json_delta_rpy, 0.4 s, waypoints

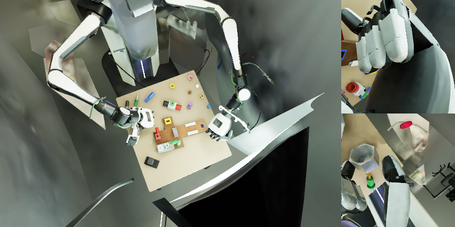R 335 -161 23, -74 -18 -65, -24 -83 51, 46, tips 42 109 67, 46 38 74, 22 75 5, 35 74 -9, 46 75 -28. L 572 210 47, -15 -9 -98, 39 -92 2, 34, tips 39 -104 73, 39 -44 75, 22 -73 14, 36 -74 -2, 51 -73 -16. Camera 766 -135 1452, -26 10 -96, 37 93 0

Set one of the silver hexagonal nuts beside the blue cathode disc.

{"right": {"position": {"x": -0.6, "y": -1.8, "z": -2.8}, "rotation": {"roll": -0.4, "pitch": -0.2, "yaw": -0.2}, "grip": 0.27, "thumb": {"thumb_x": 0.2, "thumb_y": -1.4, "thumb_z": -0.2}, "index": {"index_x": 0.0, "index_y": 1.2, "index_z": -0.3}}, "left": {"position": {"x": -8.0, "y": -3.2, "z": -2.6}, "rotation": {"roll": 0.0, "pitch": 0.0, "yaw": 0.1}, "grip": 0.02, "thumb": {"thumb_x": 0.6, "thumb_y": 4.6, "thumb_z": -1.2}, "index": {"index_x": -0.1, "index_y": -3.6, "index_z": -1.2}}}
